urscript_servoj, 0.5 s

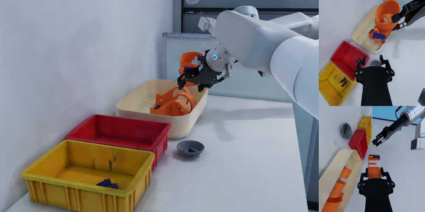R joints 49 67 -66 -91 -37 -25 -12, 536 -178 210, 62 76 -19, -5 27 96, 48. L joints -70 32 72 -97 -64 50 5, 537 -34 192, 54 -54 -65, -80 -57 -18, 51. Camera 339 814 453, 30 -89 -35, -95 -32 0
servoj([0.8637, 1.1639, -1.1496, -1.5957, -0.6471, -0.4335, -0.2170]) # right
rq_move(81) # right
servoj([-1.2284, 0.5600, 1.2575, -1.6947, -1.1192, 0.8725, 0.0867]) # left
rq_move(71) # left

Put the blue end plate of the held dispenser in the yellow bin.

servoj([0.8749, 1.1696, -1.1663, -1.6071, -0.9925, -0.3334, -0.3534]) # right
rq_move(240) # right
servoj([-1.2872, 0.4795, 1.2713, -1.6782, -1.1572, 0.9152, 0.1364]) # left
rq_move(65) # left
